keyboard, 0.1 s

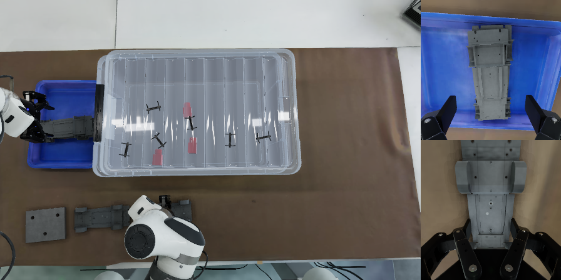R -149 847 -144, 0 100 0, -7 0 100, 68. L -523 729 162, 0 100 -1, 6 -1 -100, 87. Camera 858, 0 99 14, 100 0 0

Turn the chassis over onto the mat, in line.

R> z20 L> f10
